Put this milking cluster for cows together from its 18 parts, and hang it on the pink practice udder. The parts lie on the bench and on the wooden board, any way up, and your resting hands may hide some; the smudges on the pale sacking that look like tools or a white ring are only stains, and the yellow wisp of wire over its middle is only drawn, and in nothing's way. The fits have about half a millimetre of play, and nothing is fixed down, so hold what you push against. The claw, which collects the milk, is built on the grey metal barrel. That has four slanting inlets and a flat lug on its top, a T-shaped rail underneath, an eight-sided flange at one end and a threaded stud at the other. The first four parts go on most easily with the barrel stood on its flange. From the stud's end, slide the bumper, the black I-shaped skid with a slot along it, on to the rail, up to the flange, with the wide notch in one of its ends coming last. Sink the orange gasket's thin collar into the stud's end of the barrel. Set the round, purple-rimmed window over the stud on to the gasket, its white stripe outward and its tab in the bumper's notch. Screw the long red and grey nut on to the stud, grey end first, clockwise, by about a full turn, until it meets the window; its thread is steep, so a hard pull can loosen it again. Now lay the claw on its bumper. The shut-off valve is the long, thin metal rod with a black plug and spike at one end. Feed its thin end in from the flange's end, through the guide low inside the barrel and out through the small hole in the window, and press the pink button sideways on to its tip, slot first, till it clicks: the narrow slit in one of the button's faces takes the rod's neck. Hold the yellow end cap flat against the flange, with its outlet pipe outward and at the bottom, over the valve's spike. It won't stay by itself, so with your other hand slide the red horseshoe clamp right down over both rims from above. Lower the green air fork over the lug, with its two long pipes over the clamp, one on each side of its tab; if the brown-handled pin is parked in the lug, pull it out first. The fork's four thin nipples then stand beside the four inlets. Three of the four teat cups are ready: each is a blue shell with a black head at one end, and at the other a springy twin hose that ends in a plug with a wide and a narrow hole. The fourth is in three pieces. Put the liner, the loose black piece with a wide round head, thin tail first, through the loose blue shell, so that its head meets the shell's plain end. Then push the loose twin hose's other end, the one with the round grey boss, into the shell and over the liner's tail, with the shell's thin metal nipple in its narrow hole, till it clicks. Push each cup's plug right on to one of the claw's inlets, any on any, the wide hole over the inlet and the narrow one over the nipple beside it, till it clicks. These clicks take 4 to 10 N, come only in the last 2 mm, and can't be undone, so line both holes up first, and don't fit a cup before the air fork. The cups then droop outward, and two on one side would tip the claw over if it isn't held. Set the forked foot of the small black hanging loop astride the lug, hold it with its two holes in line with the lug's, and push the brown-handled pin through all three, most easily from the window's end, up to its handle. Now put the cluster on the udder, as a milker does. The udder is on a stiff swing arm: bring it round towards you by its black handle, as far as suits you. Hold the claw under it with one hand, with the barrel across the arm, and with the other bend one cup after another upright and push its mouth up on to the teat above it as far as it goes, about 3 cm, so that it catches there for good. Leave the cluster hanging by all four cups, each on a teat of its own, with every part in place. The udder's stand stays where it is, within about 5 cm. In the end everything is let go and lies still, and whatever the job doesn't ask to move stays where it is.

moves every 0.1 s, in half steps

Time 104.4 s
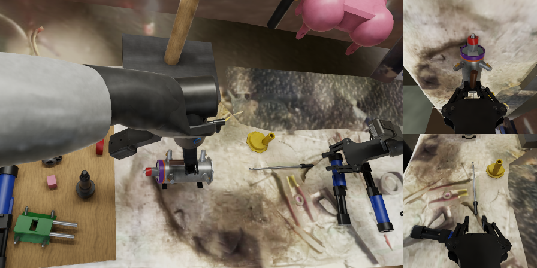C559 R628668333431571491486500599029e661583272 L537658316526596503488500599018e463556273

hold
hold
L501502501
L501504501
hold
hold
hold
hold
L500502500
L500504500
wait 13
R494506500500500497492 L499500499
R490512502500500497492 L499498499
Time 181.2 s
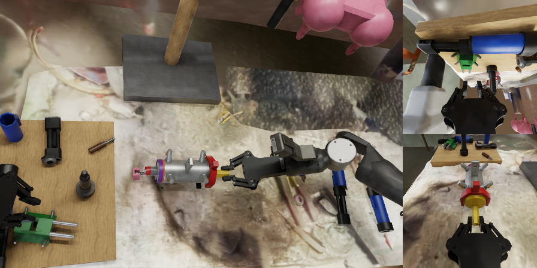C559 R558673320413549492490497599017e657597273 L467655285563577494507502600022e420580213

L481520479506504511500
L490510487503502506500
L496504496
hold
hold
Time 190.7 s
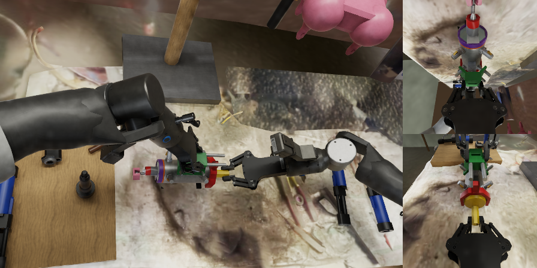C559 R558673320413549492490497599017e657597273 L541651317560580507491498600028e442576263

L500504500
L500504500
L499504499
L499504499
L499504499
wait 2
L500506500
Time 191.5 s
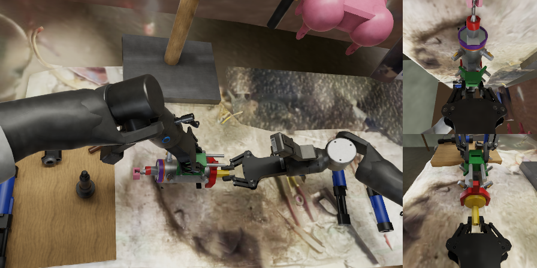C559 R558674320413549492490497599017e657597273 L540652316560580507491498600028e442577263

L501510501
L500516500
L500522500
L500524500
L500524500
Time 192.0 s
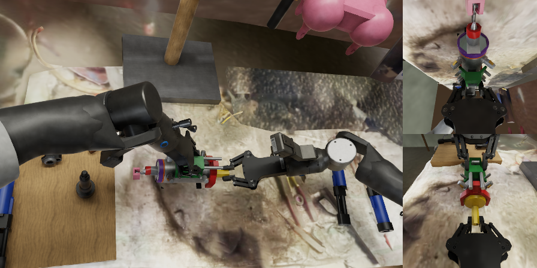C559 R558674320413549492490497599017e657597273 L540656317560580507491498600028e442578263

L500518500
L500514500
L500510500
L500506500
hold
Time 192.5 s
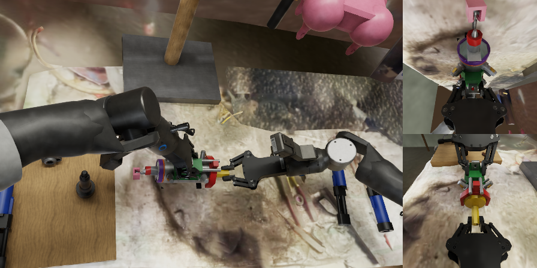C559 R558674320413549492490497599017e657597273 L540659316560580507491498600028e443580264

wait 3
L500500500500500500514
L500500500500500500512
L501500501500500500510
hold
hold
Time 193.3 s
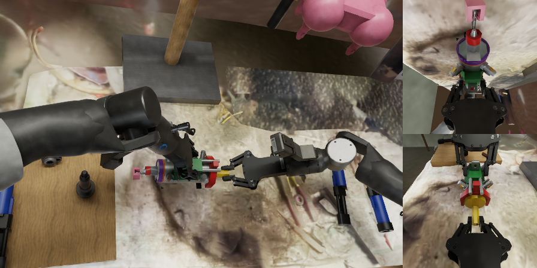C559 R558674320413549492490497599017e657597273 L541659317560580507491498600039e442579264

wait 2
L493490499500500500507
L484480499500500500507
L472458506500494497500
L463444512501488493500
L457428539501470484500
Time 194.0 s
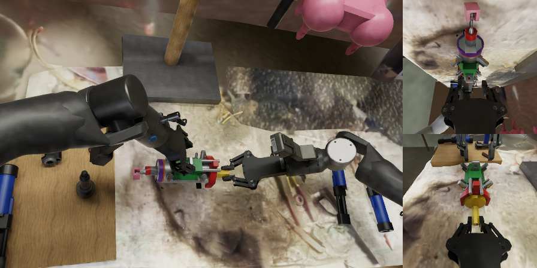C559 R558674320413549492490497599017e657597273 L535651319562578511484499599045e438577259

L453422560500454480500
L443424568498448479500
L439428564495448479500
L431438558493448482500
L428446552491448483500
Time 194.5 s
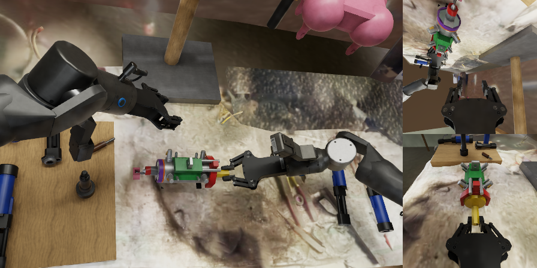C559 R558674320413549492490497599017e657597273 L520633335563568537442510581045e430577247

L423456540487448485500
L420464531483450486500
L417478515479452488500
L414486503477452489500
L412500479472454492500
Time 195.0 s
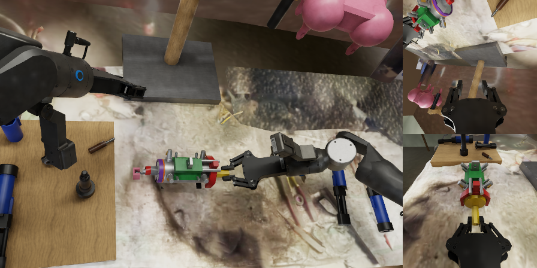C559 R558674320413549492490497599017e657597273 L499628339551570550415531543045e425577237

L413510461469458495500
L415524438465462499500e483506448
L419536420460466501500e486508445
L431542407460476501500
L436544402460480504500
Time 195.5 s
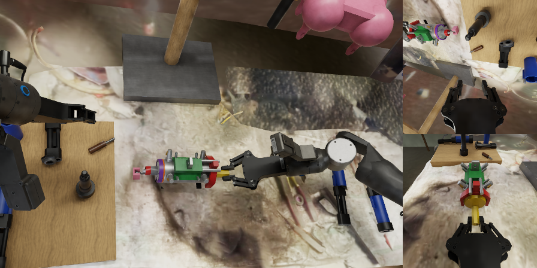C559 R558674320413549492490497599017e657597273 L479637320537586536408538503045e422578225

L440546398462486508500
L444546397463490509500
L450544394459494511500
L451542392458498512500
L451542395459504516500
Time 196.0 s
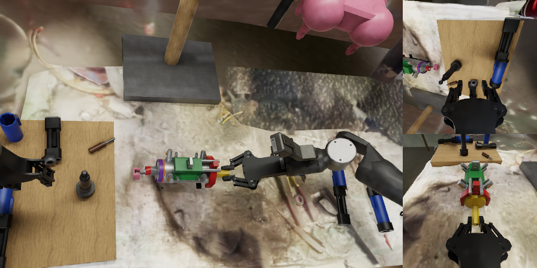C559 R558674320413549492490497599017e657597273 L465648292525597504404525486045e421577218

L448542392458508518500
L457538406461512518500
L463532423466512518500
L472526443475512518500
L478522457482512516500
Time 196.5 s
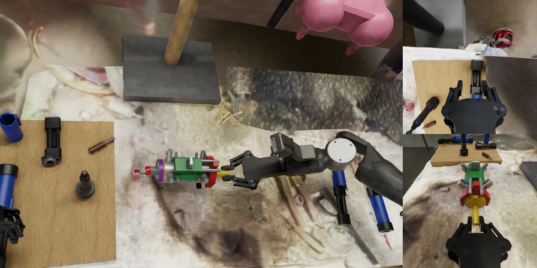C559 R558674320413549492490497599017e657597273 L456658272509596473401506490045e422569221

L490516473487508510500
L497510483492506506500
L498506493
L500502497
hold
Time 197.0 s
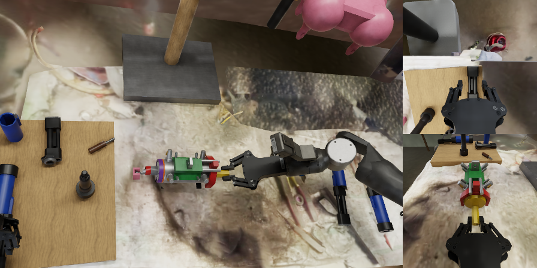C559 R558674320413549492490497599017e657597273 L454659269504595468400502494045e422567224

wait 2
L501508496
L498514493501498499500
L500524489
L501530487501496499500
L503532486
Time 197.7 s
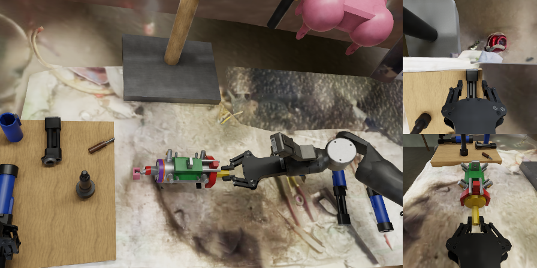C559 R558674320413549492490497599017e657597273 L454665267505595469400502492045e422570223

L501530487
L504524490
L504520493
L503512494
L501508496
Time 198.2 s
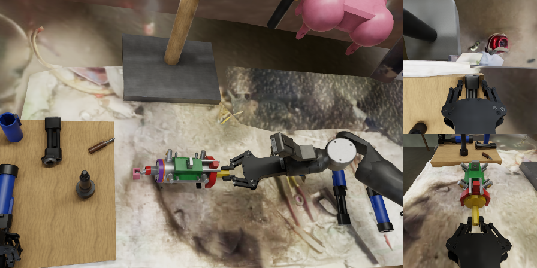C559 R558674320413549492490497599017e657597273 L454670265505595469400502492045e421572223

hold
hold
hold
hold
L501500501501500501460
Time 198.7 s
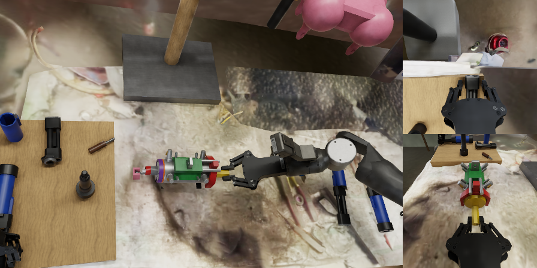C559 R558674320413549492490497599017e657597273 L454670265505595469400503492045e421572222

L500500500501500501460
L500498500500500500468
L500498500500500500470
L500498500500500500470
L500500500500500500470
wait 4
L500488500
L500478500
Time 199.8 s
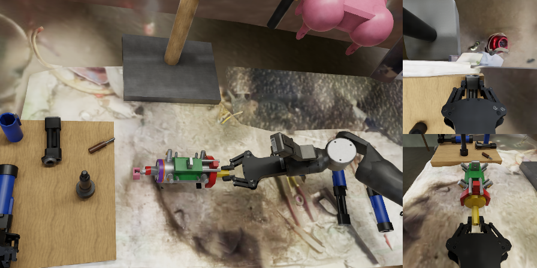C559 R558674320413549492490497599017e657597273 L454668265505595469400502491031e421572222

L506462506501496501490
L510450510504490501490
L530452529516474507490
L546458544523458514490
L560456547524454512490
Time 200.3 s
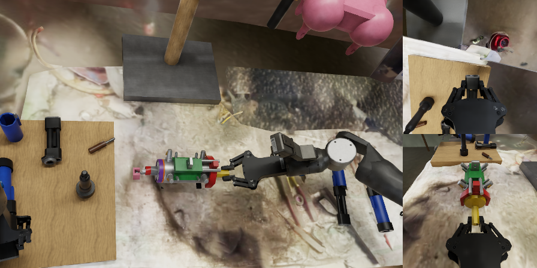C559 R558674320413549492490497599017e657597273 L461658272504598481406498467031e422568220

L559454548524454512490
L562444551524454512490
L563436552523454511490
L562416554520462505490
L559402551514470500490
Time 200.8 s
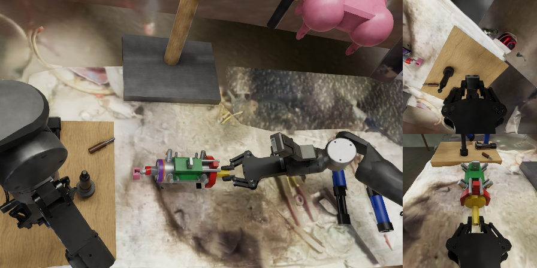C559 R558674320413549492490497599017e657597273 L477642284501600500427501432031e425559225

L549392547508498489490
L538386544502520480490
L534410546501536482490
L534436546500546486490
L551476551500552494490
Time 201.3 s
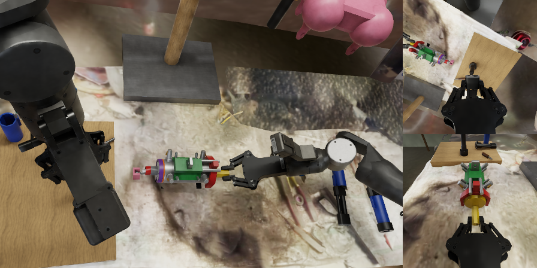C559 R558674320413549492490497599017e657597273 L489621294516599497412513454031e433546233

L562502562506554503490
L576532565510548513490e580458596
L582550570516540518490e591464596
L579564568517532522490
L581570566522524521490
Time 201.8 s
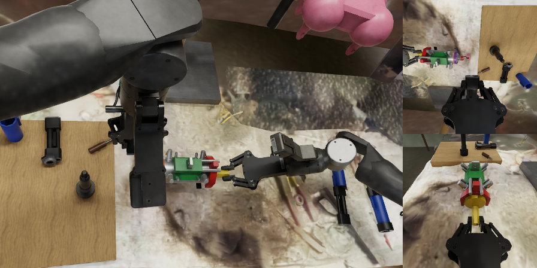C559 R558674320413549492490497599017e657597273 L507631313503600507401503489031e452540255

L579574565524516518490
L578578561526512516490
L565574554526506511490
L556570543523500505490
L536558532520496500490
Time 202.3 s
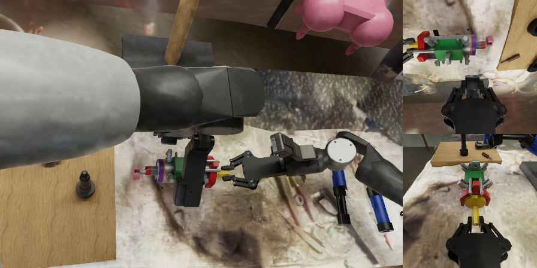C559 R558674320413549492490497599017e657597273 L524649327494595531400496493031e469545270

L525550524517496497490
L512532514511496497490e499532516
L507522504506498497490e495526511
L506510500
hold
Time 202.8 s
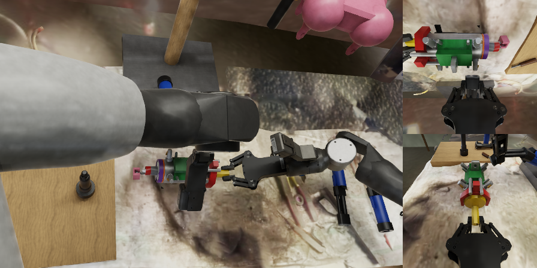C559 R558674320413549492490497599017e657597273 L527655330496593538400499491031e470550274

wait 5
L500498500
L500498500503498500490
L500500497
L500504492
L498510490
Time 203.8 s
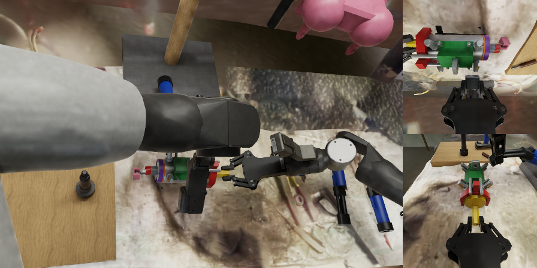C559 R558674320413549492490497599017e657597273 L527655329496592539400499490031e470551274

L498514487
L500514489e492516503
L500510492e489516503
L501506493
L501504496
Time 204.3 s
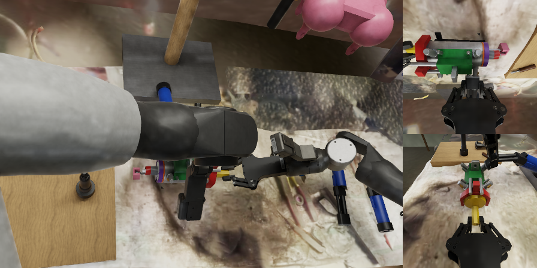C559 R558674320413549492490497599017e657597273 L527658327496592539400499490031e469553274

hold
hold
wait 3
L500502497
L501506493
L500510489499500499490
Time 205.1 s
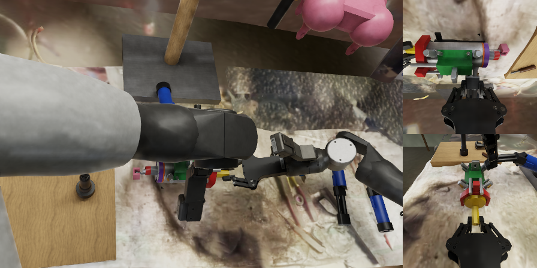C559 R558674320413549492490497599017e657597273 L527658327495592539401499490031e468553274

L501514484
L501512484496500499490
L501512484
L503512486
L503510489
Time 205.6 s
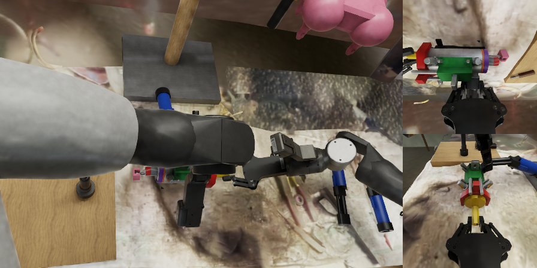C559 R558674320413549492490497599017e657597273 L527660324496592538401500490031e468554275

L501506493497500500490
L500506494
L500506494e496510502
L501504493e496510502
L501504493
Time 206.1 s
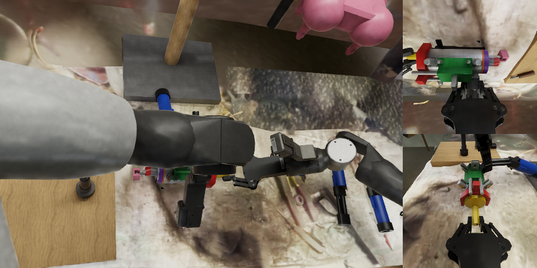C559 R558674320413549492490497599017e657597273 L527660324496593538401500489031e467555275

L501504493
L500504494
L500504494
L500504494
L500504494
L500504494
L500504494
L501504496
L501504496
L501504496
L500502497499500501514
L500500500500500500512
L500500500500500500510
L499496507
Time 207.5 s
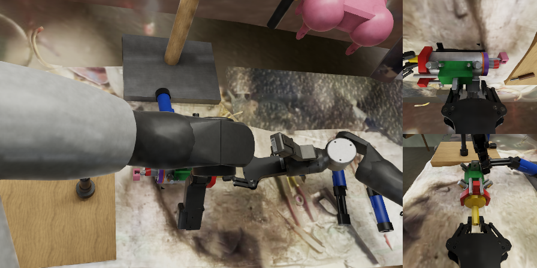C559 R558674320413549492490497599017e657597273 L528661323496593536401500490041e467555275

L497496509
L497496509
L497496509
L497496506
L499496504
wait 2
R500500500500500500514
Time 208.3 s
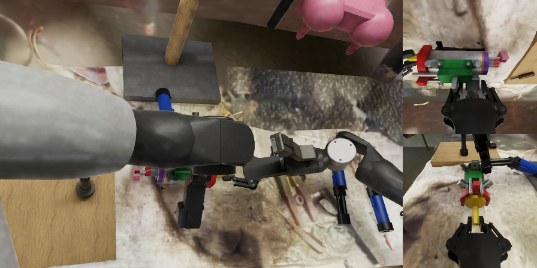C559 R558674320413549492490497599017e657597273 L527661324496593537401500490041e467555275

R500500500500500500512
R500500500500500500510
hold
hold
hold
R510494501500500500521 L500488494
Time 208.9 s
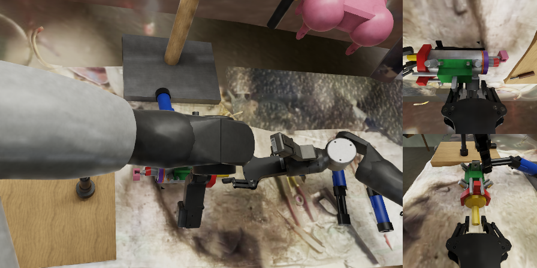C559 R558673320413549492490497599031e657597273 L527660324496593537401500490041e466555274

R523488502500500500522 L501476490
R527466504500502500514 L497452483498500490500
R523448502 L492434479497502483500
R486418495502504504500 L477420484492502462500
R454398487503508506500 L467416485489504445500
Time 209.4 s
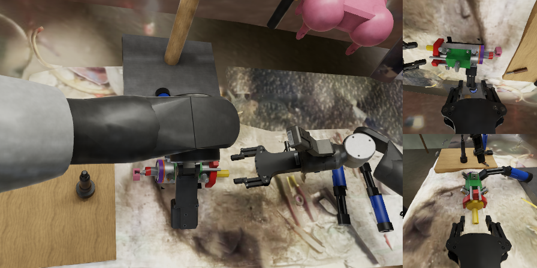C559 R562664319413549494492498600049e662592269 L526648320510594534401513492041e455551266

R429390479503508508500 L452418493487498441500
R425394478503508508500e514496483 L456424491486498442500
R416406472503510508500e505506491 L456428494486498442500
R409412471503512511500 L455432495486496439500e436558419
R399432464502512510500 L455440495485494441500e450560433
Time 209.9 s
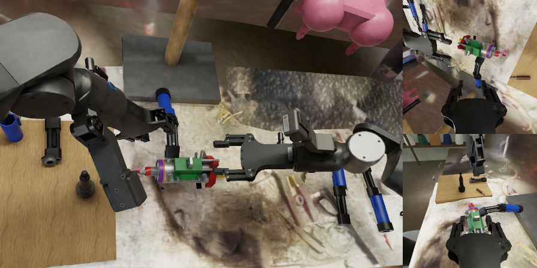C559 R539638314409542506504495600049e663591267 L514627317561577521424564487041e429562240

R390446461502514510500 L455446495483494442500
R384480456502516513500 L457454495483492442500
R383510454500516514500e443574539 L456460497480490442500
R390546456497516511500e431594534 L456470494479490444500
R397562463497516511500 L456478494479488444500
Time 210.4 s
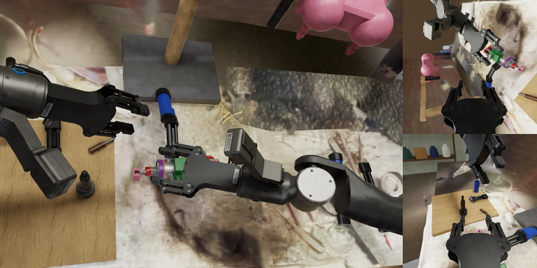C559 R511638306408531522521494598049e650605276 L505615315591539516467590471041e423572230

R409582465496516510500 L456486491478486445500
R417596468495516509500 L456494491476484447500
R433594475494512506500 L457504490475482448500
R447586480496510504500e440578473 L459510488473482447500
R464570491497510503500e457562470 L459516488473482447500e503624439
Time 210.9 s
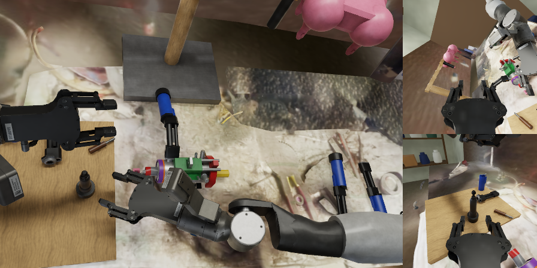C559 R493658300409526532532498595049e633624276 L496613313597502525511587453041e422585223

R474558492497508503500 L453518488469478440500e510614438
R486536497 L440532487463470434500e511594428
R493528496 L432544485457464432500e511576422
R497512500 L430556483453460433500e508548425
R500506500 L437564484453460439500e506524436
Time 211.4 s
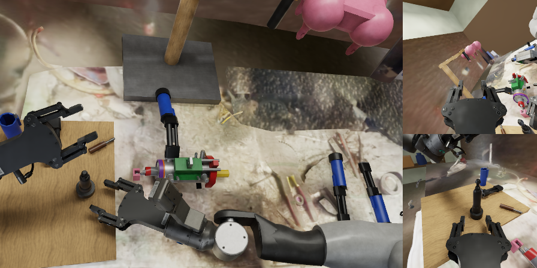C559 R490665299409525534535499594049e629629274 L485618312581469550558557442041e423599212

L453568485455464451500
L463558489461466460500
L466554492463466467500
L467558494461468468500
L467554496461466471500
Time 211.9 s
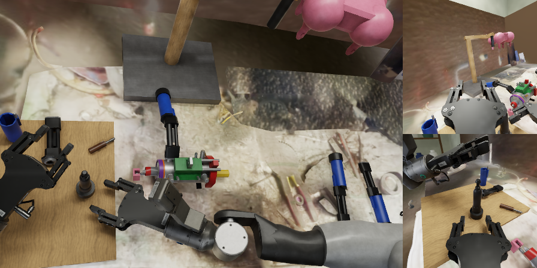C559 R490665299409525534535499594049e629629274 L474632312548470583588514454041e423597204

L469554498458464474500
L469550501458462477500
L470548502459462480500e497476489
L470544505459462483500
L468540508460460487500
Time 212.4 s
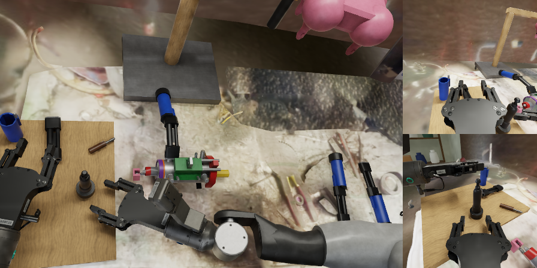C559 R490665299409525534535499594049e629629274 L465644313514496599598487486041e422591202

L471536511459460491500
L471532513459460494500
L472524518462460497500
L474524522462460499500
L479520524468464502500
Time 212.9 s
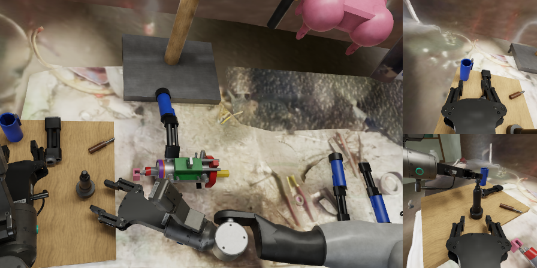C559 R490665299409525534535499594049e629629274 L454656317473538589594490533041e423598204

L484516526475468503500
L489518520480476503500
L493518519483482503500
L495514511489488503500
L500508508494494500500
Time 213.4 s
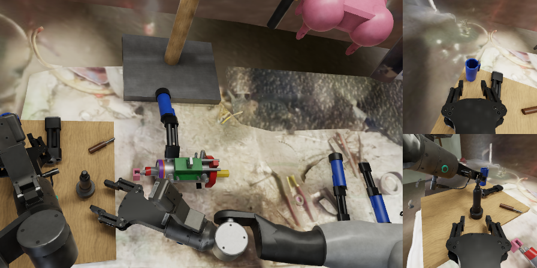C559 R490665299409525534535499594049e629629274 L451660320457549576587500550041e429614210

L500506503
Le508514497
Le506510494
hold
hold
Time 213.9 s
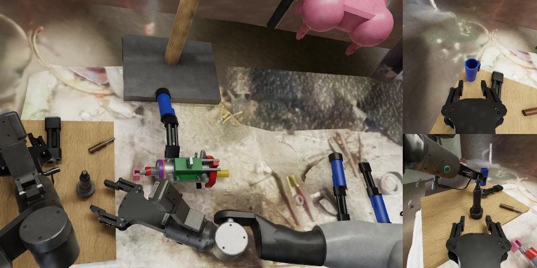C559 R490665299409525534535499594049e628629274 L451661321457550575587500550041e430616210

hold
R489502506
R480506512
R471508516
R465510522497502500500
R468508519
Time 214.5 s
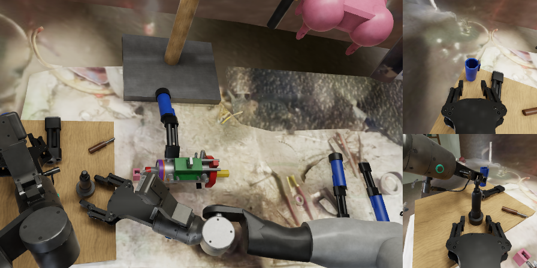C559 R484667302410525535536500593049e623631275 L451661321457550575587500550041e430616210

R473506513
R483504509
R489500506
R494498503
R499496501
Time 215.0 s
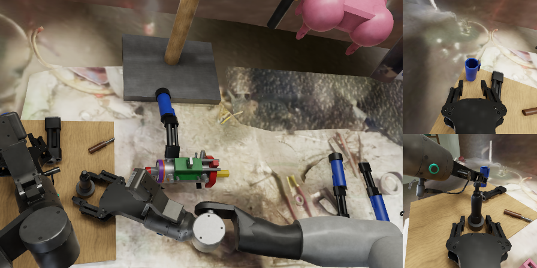C559 R481669304410526535536500593049e619631275 L451661321457550575587500550041e430616210

R499496501
R499496501
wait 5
R499500499500498500460
R499500499500498500460
R501500501500500500463
R501502501500502500465
